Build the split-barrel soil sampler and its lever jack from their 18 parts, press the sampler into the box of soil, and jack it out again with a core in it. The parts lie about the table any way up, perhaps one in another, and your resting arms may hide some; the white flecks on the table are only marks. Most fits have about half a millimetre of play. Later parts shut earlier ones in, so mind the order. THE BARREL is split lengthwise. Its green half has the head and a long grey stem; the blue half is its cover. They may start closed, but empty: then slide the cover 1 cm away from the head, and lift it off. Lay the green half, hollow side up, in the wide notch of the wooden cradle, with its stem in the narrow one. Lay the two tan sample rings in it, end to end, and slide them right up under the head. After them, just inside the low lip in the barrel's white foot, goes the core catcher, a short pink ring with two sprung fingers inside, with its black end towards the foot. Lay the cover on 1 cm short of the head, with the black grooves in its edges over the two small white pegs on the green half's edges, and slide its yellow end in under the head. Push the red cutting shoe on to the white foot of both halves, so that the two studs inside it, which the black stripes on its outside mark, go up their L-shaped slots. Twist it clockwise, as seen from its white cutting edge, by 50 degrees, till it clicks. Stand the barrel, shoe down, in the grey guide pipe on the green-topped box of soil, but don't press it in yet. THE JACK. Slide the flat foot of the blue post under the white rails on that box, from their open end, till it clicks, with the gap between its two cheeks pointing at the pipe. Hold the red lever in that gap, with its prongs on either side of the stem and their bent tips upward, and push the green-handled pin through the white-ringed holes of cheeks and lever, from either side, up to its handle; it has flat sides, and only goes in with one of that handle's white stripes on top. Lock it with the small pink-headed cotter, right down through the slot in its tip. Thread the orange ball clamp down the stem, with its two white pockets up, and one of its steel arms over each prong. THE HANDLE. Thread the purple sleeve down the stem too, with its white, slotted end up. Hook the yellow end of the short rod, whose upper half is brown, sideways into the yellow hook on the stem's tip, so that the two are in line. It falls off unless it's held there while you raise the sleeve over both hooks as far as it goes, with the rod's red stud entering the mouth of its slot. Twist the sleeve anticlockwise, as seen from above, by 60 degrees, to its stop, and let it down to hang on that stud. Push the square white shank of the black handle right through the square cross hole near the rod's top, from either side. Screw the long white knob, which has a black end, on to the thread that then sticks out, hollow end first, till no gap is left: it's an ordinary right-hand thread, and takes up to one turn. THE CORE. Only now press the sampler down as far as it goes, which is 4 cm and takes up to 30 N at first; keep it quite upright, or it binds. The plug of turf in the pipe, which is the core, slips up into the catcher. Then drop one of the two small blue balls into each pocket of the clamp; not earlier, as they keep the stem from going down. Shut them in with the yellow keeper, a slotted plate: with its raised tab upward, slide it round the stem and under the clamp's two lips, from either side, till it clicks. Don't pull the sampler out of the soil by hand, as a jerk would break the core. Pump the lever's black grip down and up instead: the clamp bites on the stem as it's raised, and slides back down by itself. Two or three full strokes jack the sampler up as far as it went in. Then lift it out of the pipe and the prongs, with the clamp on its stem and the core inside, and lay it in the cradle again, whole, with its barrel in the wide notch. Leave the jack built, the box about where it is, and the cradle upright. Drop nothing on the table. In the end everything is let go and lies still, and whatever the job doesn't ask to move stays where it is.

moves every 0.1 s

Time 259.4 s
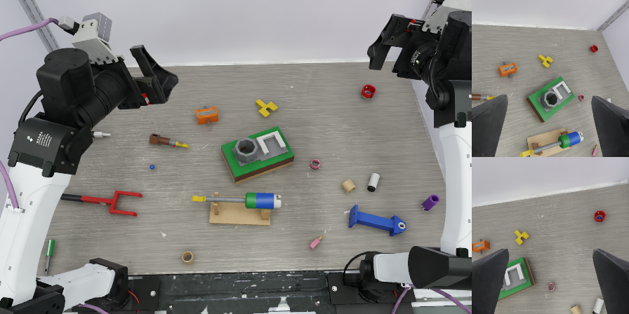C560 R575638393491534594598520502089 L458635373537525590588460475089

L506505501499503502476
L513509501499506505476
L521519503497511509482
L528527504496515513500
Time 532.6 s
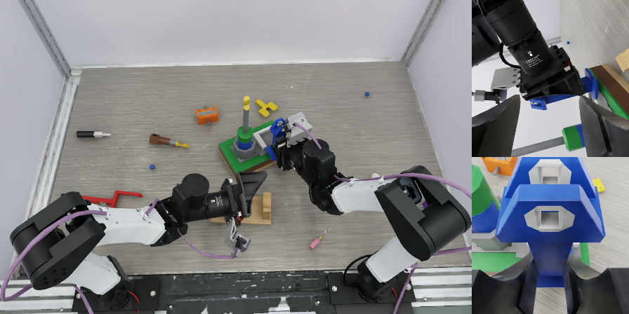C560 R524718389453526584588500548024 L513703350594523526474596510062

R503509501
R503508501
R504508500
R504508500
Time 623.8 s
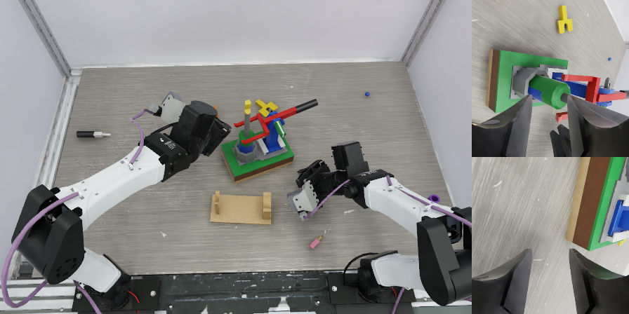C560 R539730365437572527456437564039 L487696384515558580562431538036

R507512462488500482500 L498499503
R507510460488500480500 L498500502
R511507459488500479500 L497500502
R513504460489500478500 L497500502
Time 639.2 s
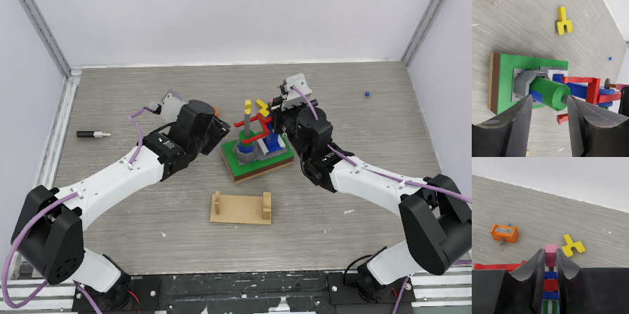C560 R518687399461509592592499539012 L486696385516557580564432536036

R499504500
R499504500499500499490
R499505500
R500505500499500499490
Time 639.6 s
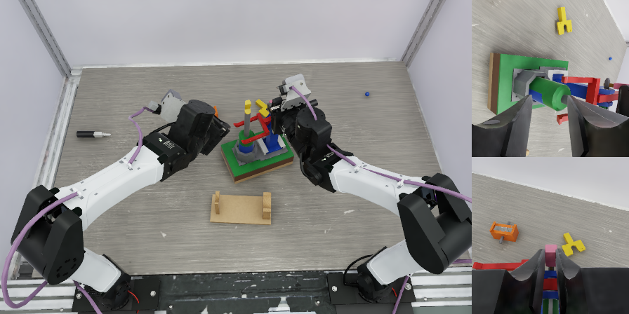C560 R518688399461510592592499539012 L486696385516557580564432536036

R500505500
R499506500
R499506500498500499490
R500506500
R500505500
R500505500
R500505500
R500505500
R500505500
R500505500
R500504500
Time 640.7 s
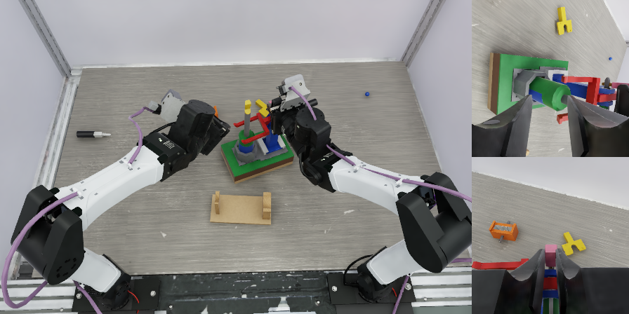C560 R518689400461510592592499539012 L486696385516557580564432536036

R500504500
R500503499
R500503499
R500502499
R500502500
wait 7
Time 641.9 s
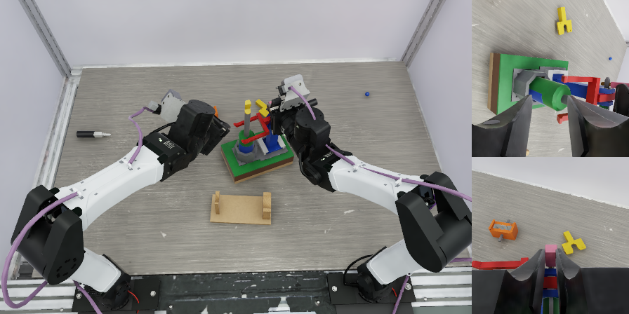C560 R518689400461511592592499539012 L486696385516557580564432536036

R500502499500500499522
R500502499500500499522
R500501499500500499520
R500492501503500502500
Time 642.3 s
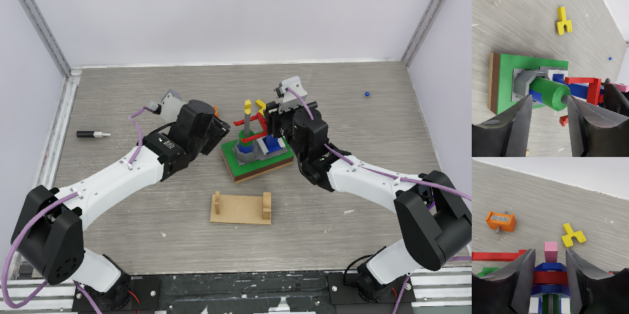C560 R518693399462516591592498539033 L486696385516557580564432536036

R500488501504500503500
R500489501504500502500
R500490501503500502500
R500490501503500502500
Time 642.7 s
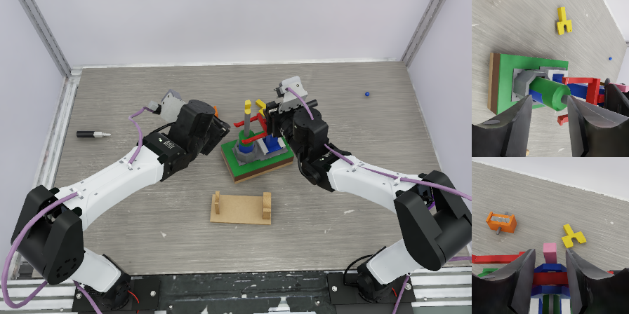C560 R518692399462515591592498539033 L486696385516557580564432536036

R500491501503500502500
R500491501503500502500
R500491501503500502500
R500493500
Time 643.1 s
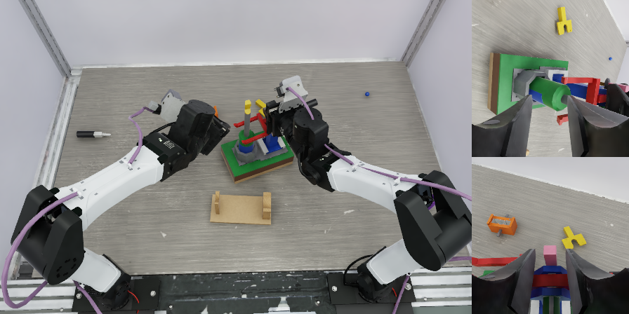C560 R518691400461514591592498539033 L486696385516557580564432536036

R500494500
R500496500
R501497499
hold
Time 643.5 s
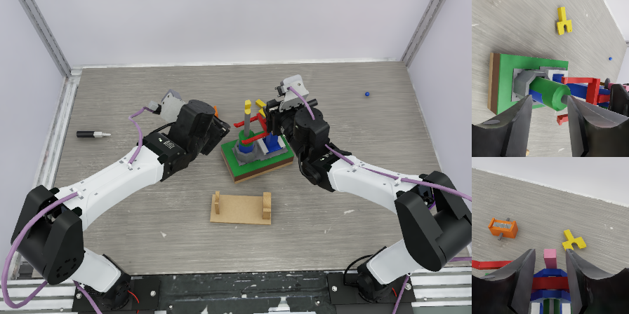C560 R518690400461512591592498539033 L486696385516557580564432536036

hold
hold
R500503500
R500503500
R500503500
R500502500
R500502500
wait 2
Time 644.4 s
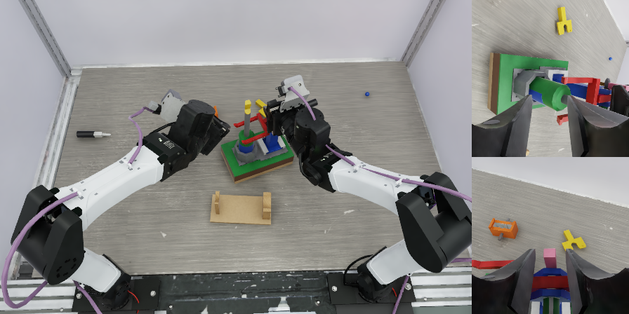C560 R518690399461512591592498539033 L486696385516557580564432536036

R502500496 L503498502499506500519
R504498492 L506496504499511501519
R506496484 L502499507498517504514
R507491478 L499501510499521508500
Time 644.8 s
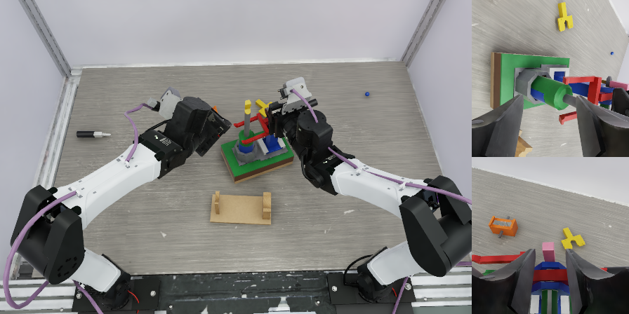C560 R520689397461511591592499539033 L485696385521559578566432533055

R500487469501495499500 L497503512499524510500
R494486463501490498500 L496508512499526512500
R493492469500491497500 L500508508500523510500
R486494469501487495500 L499507507501523509500
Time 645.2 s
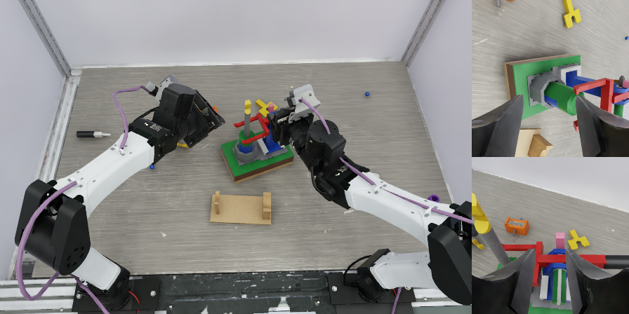C560 R520682388455506589589499545033 L481698389528562573576439523055

R479496467502483494500 L498504507502524509500
R478500469501483493500 L498502509502522507500
R477495465503481493500 L494501511504523507500
R477491464505480494500 L493503511504526507500
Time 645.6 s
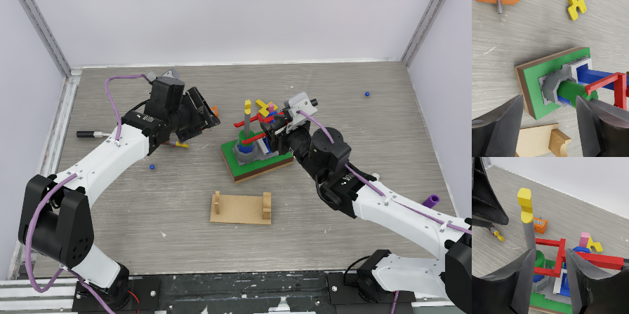C560 R514678379442504582581494558033 L477699391536564568582444510055

R481496470504483494500 L496502508504523506500
R480496467505481494500 L495501510505524506500
R479496465506480493500 L495501510506526505500
R482500469504483494500 L498500508506523504500
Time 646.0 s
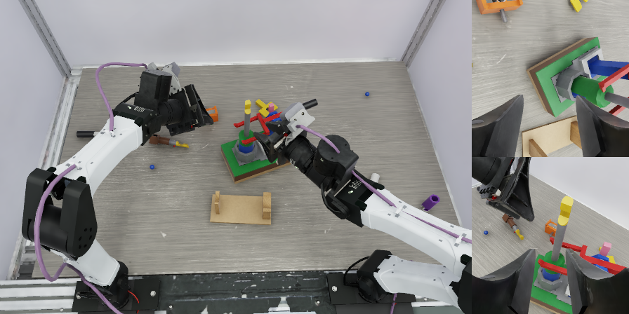C560 R510674369430500571570488570033 L473700394544565562585448494055

R482496465506482494500 L496500511507524504500
R483495463507481494500 L496501511508526504500
R486500470505484494500 L500499509507522503500
R488499471505486495500 L497501512509523503500
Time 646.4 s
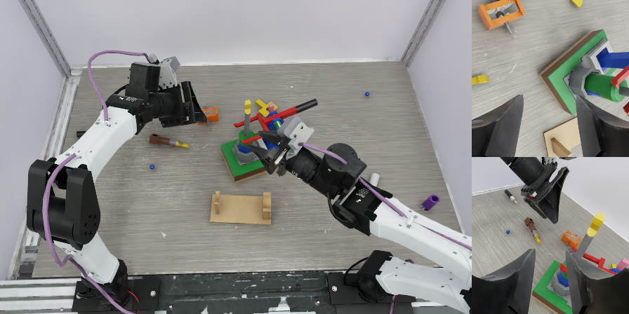C560 R506670360420496560560482578033 L470701397550564558585451480055

R491501474505488495500 L497502512509525503500
R492504477504490495500 L496502516511529503500
R494504481504491495500 L494504520513530503500
R495506489502494496500 L495507518514530503500
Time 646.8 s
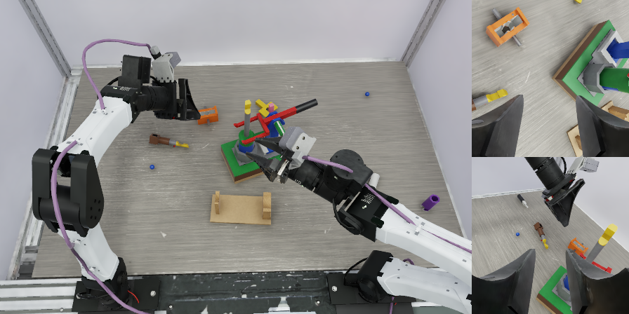C560 R505667354415493552552476582033 L466702402559562552581458458055

R496509494500496496500 L498507517514530503500
R496510496499497496500 L501508517515530503500
R496510497499498496500 L502508519516530502500
R497509497499498496500 L503511519516530502500
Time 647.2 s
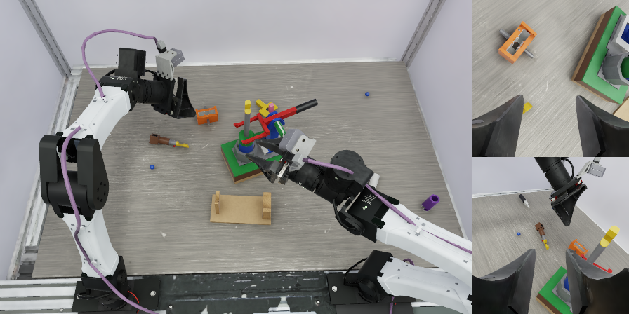C560 R505667353414493550550474583033 L463705409567559545570468437055

R497509498498498496500 L504514519516530501500
R497508498498499497500 L506516519516529501500
R498506499 L508518518516529500500
R498503500 L509519517516528499500
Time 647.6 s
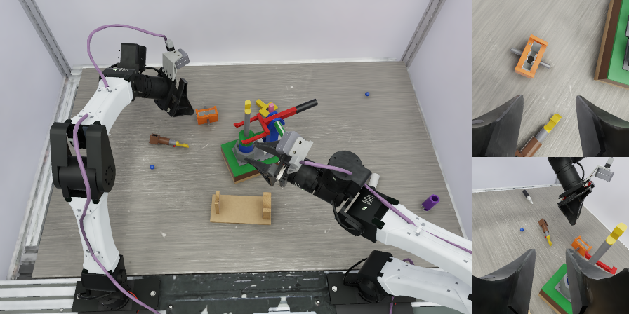C560 R504669352413496549548474584033 L463710416573557537555481419055

R499501501 L510519518517528497500
L510523517516527497500
L510524515515525497500
R500498501 L509520509512520496500
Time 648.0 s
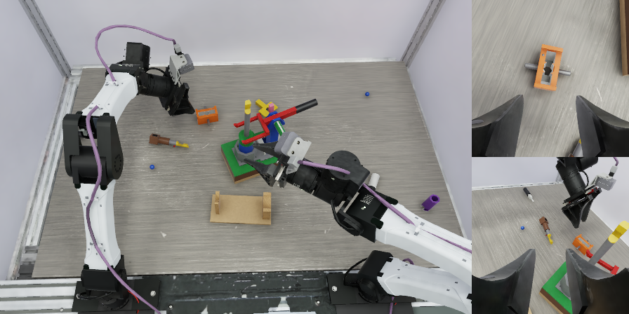C560 R504670352413497549548474584033 L464718423579554529537495407055

R500497501 L512517503509516496500
R500497501 L514513500506513495500
R500497501 L515510501505510495500
R501497501 L517510501504509495500
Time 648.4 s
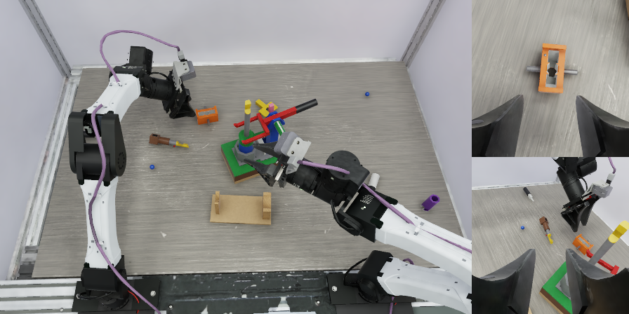C560 R504670352413497549548474584033 L465722424581554525530500405055

R501497501 L517510500503509495500
R500497500 L517508500503508495500
R500497500 L517508501502507495500
R501497501 L519507501502507495500
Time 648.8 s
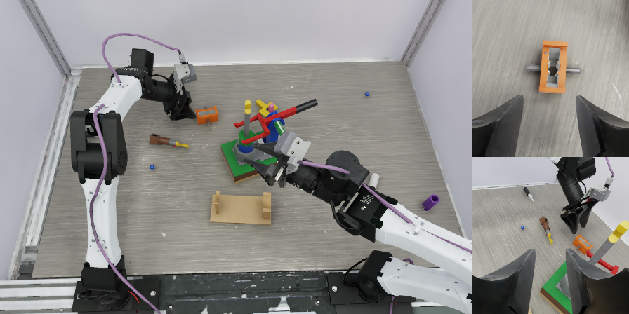C560 R504670352413497549548474584033 L465725424581554524529500404055

R500497500 L520507501502506494500
R500497500 L520505500502506494500
R500497500 L518503499502506495500
R501497500 L516503497501506495500
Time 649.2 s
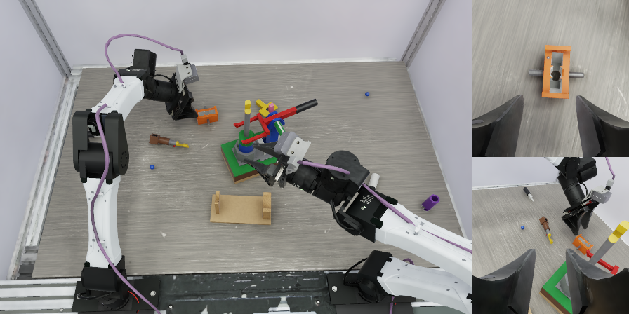C560 R504670352413497549548474584033 L466725425581553525528502404055

R500497500 L515503496500505495500
R500497500 L514504496499505495500
R500497500 L514504496499505495500
R500497500 L513504495499505495500
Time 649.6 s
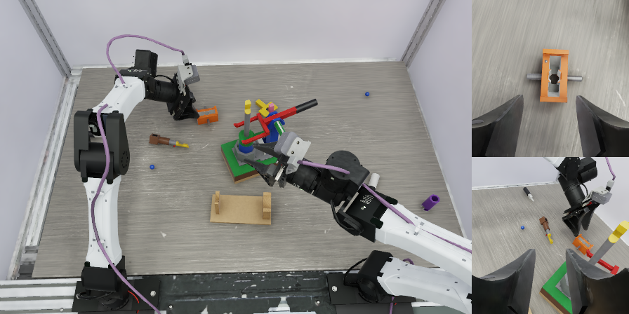C560 R504670352413497549548474584033 L468726425582552523526501404055

R500497500 L510503497499504496500
R500498501 L505499500501502498500
R500498500 L501495502
R500498500 L499494503
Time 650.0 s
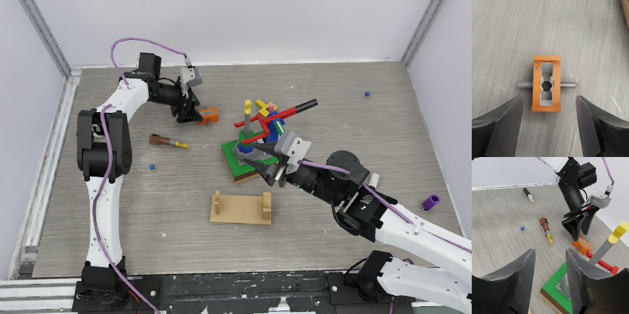C560 R504670352413497549548474584033 L470727424584550520524499403055

L499495503
L498496502
L498496502
L498497501
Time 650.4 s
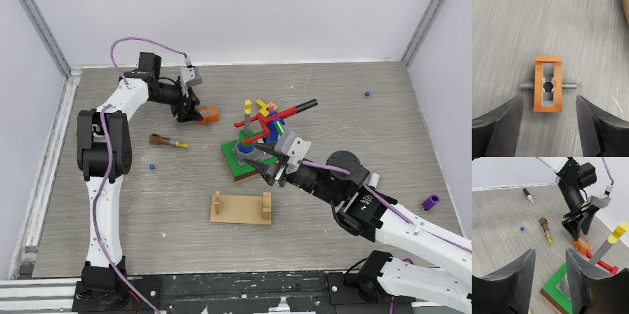C560 R504669352413497549548474584033 L470727424584549521523500403055

L498497501
L499497501
L499497501
L499497500
L499497500
L499498500
L500497500
L499498500
L499498500
L499498500
hold
L500498500
L499498500
L504501502
L508505504501499501500
L512508505
L516511504
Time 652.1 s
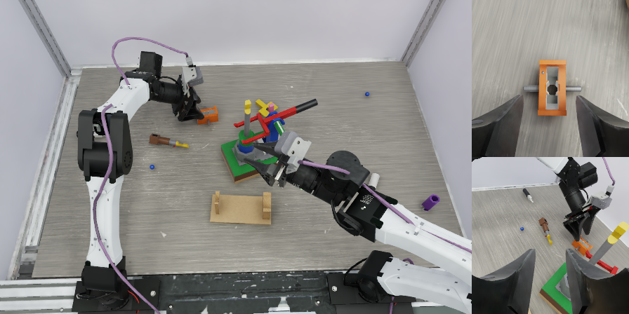C560 R504669352413497549548474584033 L472727426584549522523504403055

L515513502
L513515501497499501500
L510518501496498501500
L508520501496498501500
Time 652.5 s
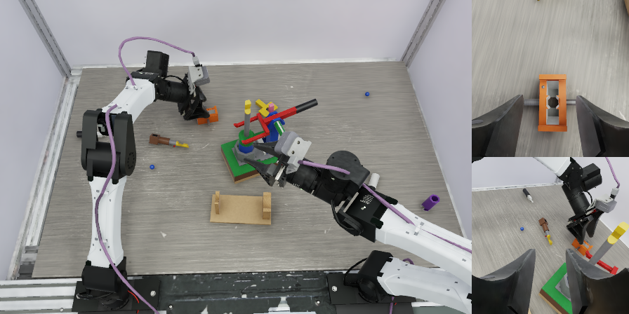C560 R504669352413496549548474584033 L475726427584549523523506403055

L508521501496498500500
L508524500495499500500
L509527499494499500500
L507528498493499501500
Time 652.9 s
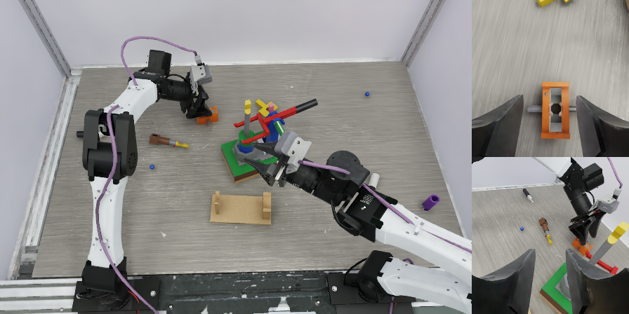C560 R504669352413496549548474584033 L477725428584548524523508403055

L505528497493499501500
L503528497493499501500
L502528498493499501500
L501528498493499501500
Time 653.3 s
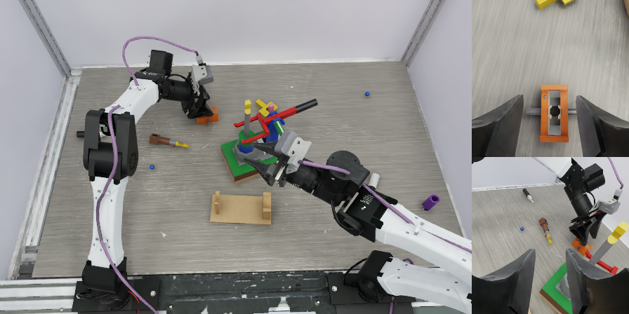C560 R504669352413496549548474584033 L478725427584548524523507403055

L501528498493499501500
L501526498494499501500
L501517499496499500500
L501504500
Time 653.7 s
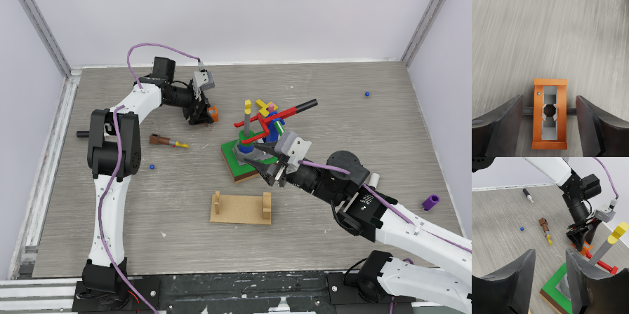C560 R504669352413496549548474584033 L478733427584550521524501403055

L502496501
L501495501
L501496500
L500496499
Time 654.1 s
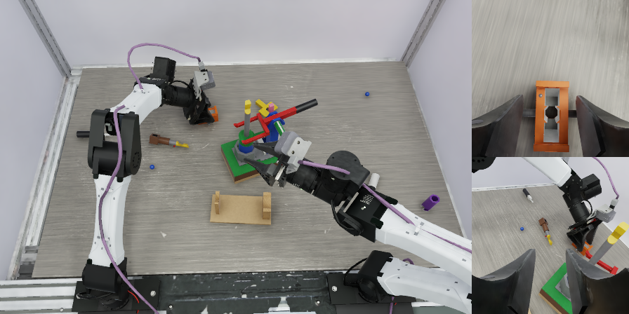C560 R504669352413496549548474584033 L478733427584550522525501403055

L500497499
L500497499
L500497499
L500497499
L500497499
L500497499
L500497499
L500497499
L500497499
L500498499500500500467
L500497499500500500467
L500497499500500500475
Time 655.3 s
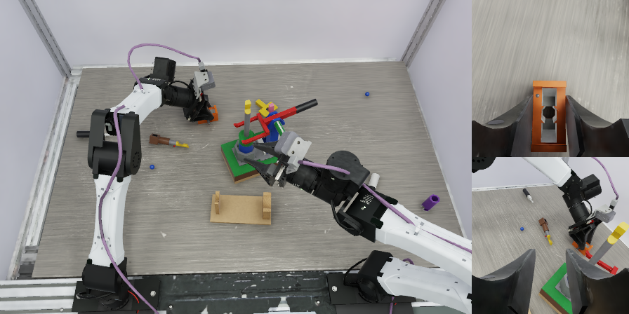C560 R504669352413496549548474584033 L478733427584550522524501403032

L500497500501500500491
L500497500501500500490
L500497500500500500490
L500497500
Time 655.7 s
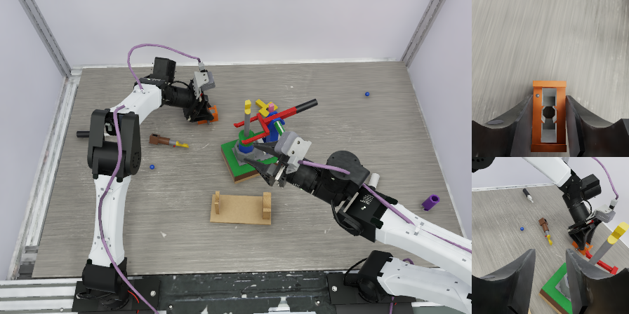C560 R504669352413496549548474584033 L478733427584550522524501403032

L500497500
L500497500
L500497500
L500497500
L500497500
L500498500
L500497501
L500497501
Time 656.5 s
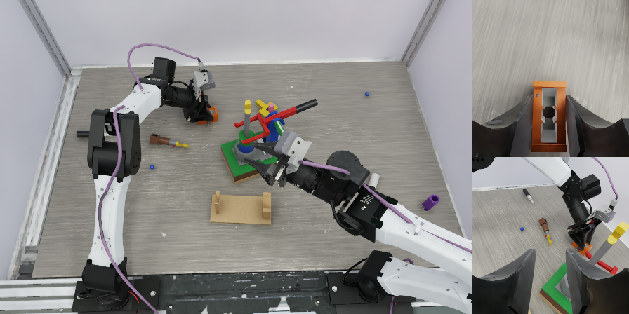C560 R504669352413496549548474584033 L478733426584550521524500403032

L500497502
L500497502
L500497502
L500497502
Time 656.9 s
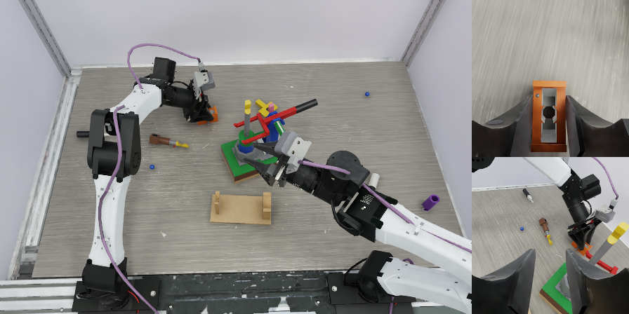C560 R504669352413496549548474584033 L478733426584550521524500403032

L501489505503500500490
L501481507504500500490
L501478506504500500490
L501478503
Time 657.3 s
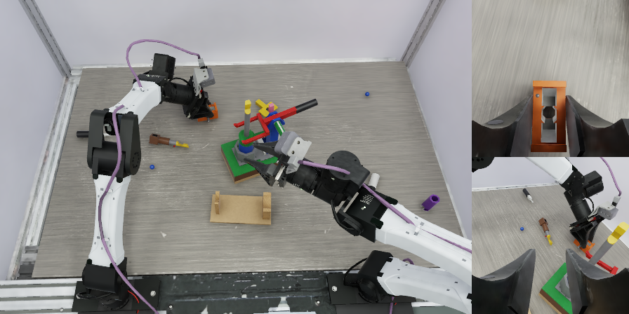C560 R504669352413496549548474584033 L478730427584550522524502403032

L500483499501500500490
L500486497
L500492499
L500496499
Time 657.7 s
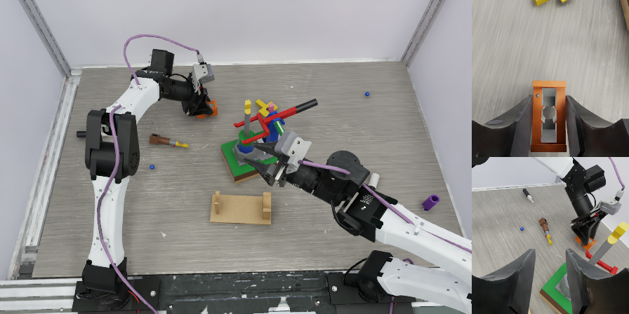C560 R504669352413496549548474584033 L478726427584550522524502403032

L500498501
L500498501
L500498502
L500497502
L500497502
L500497502
L500498502
L501498502
L500498502
L500498502
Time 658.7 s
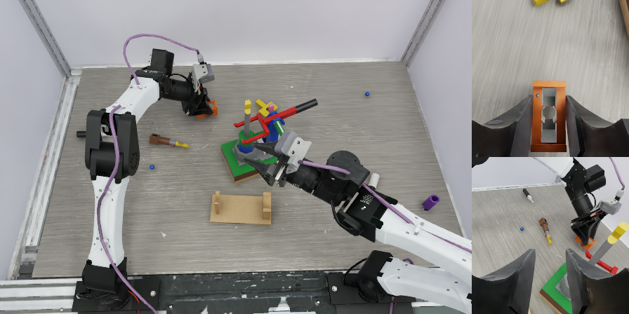C560 R504669352413496549548474584033 L478726426584550522524501403032

hold
hold
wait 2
L500493503
L501486505502500500490
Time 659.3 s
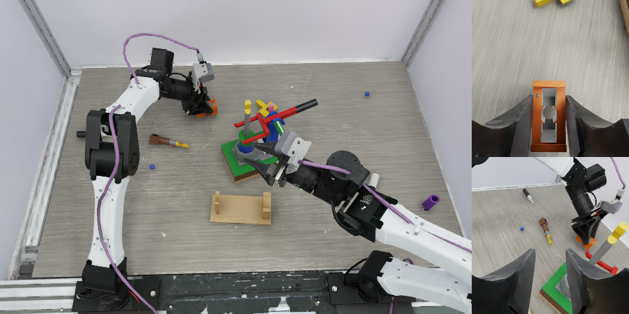C560 R504669352413496549548474584033 L478725427584550522524502403032

L502480504
L502481499
L505479493498499502490
L508473490498499502490
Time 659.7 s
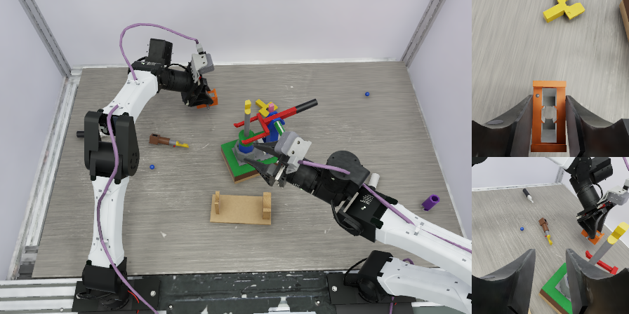C560 R504669352413496549548474584033 L479717429584548525525507403032

L512466488499499502490
L514461487499498502490
L513461486499498501490
L512463485498497501490
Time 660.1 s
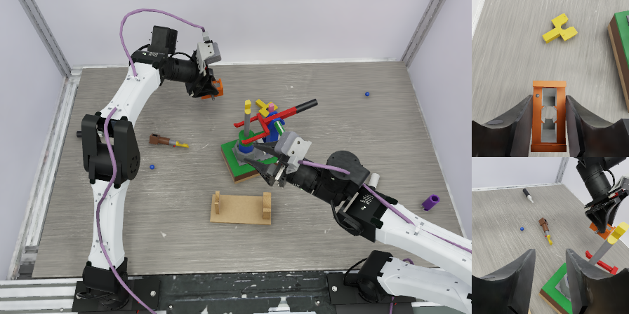C560 R504669352413496549548474584033 L484703427584548527524512404032

L511467484497497501490
L510469483497496501490
L510470482497496501490
L510470482497496501490
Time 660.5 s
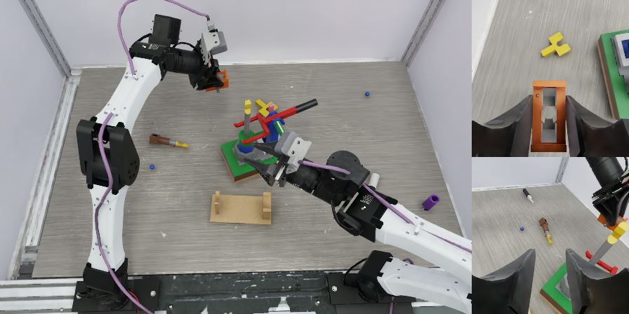C560 R504669352413496549548474584033 L488690423583547529525515404032

L510469482497496501490
L510469482498496501490
L509471480497496501490
L509473479497495501490
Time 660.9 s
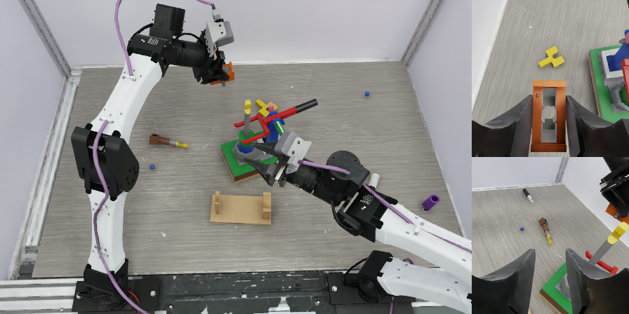C560 R504669352413496549548474584033 L492677418583546532526518405032

L509473478497495500490
L509473478497495500490
L510474478496495500490
L510476478496494500490
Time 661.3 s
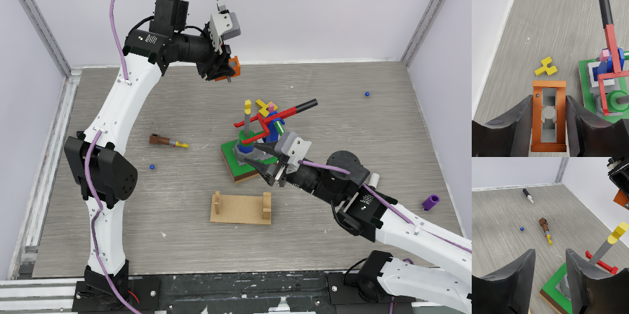C560 R504669352413496549548474584033 L496665410583544534528519406032

L511479477495494501490
L511482475493493501490
L512483474492493501490
L512486473491492501490
